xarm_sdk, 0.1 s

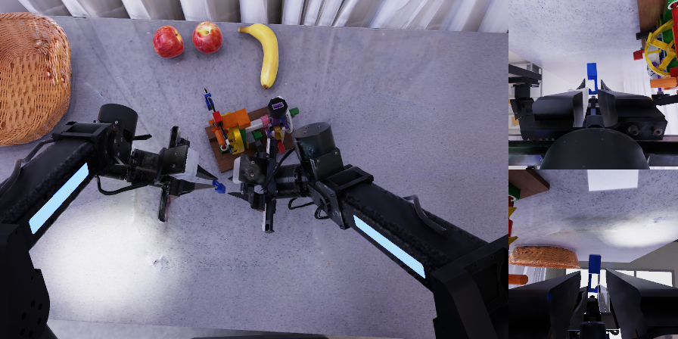R 350 26 133, 11 85 -51, -99 10 -4, 26. L 354 71 151, -7 -87 -49, 99 -11 4, 13. Camera 156 -5 766, 34 -1 -94, -3 -100 0
right.set_servo_cartesian([349.6, 26.4, 133.1, -175.4, 59.4, -92.0])
right.set_gripper_position(262)
left.set_servo_cartesian([353.8, 70.8, 150.8, 175.0, 60.7, 79.4])
left.set_gripper_position(128)

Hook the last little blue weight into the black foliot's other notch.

right.set_servo_cartesian([352.2, 32.1, 127.6, -175.5, 60.3, -93.0])
right.set_gripper_position(265)
left.set_servo_cartesian([354.0, 70.6, 151.0, 175.1, 60.7, 79.5])
left.set_gripper_position(0)
